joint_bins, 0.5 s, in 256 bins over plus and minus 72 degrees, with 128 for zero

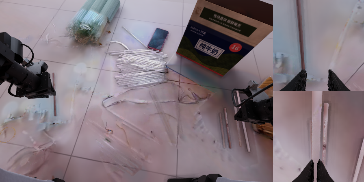R joints -41 98 71 -66 -6 -30, 231 -399 80, 3 10 -99, -21 -97 -11, 6. L joints 18 107 86 -68 4 2, 341 317 91, 4 -7 -100, 26 -96 7, 28. Camera 119 -1 570, 43 -3 -90, -3 -100 2

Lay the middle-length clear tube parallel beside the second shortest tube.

127 135 116 147 127 127 3 129 131 117 143 128 129 78
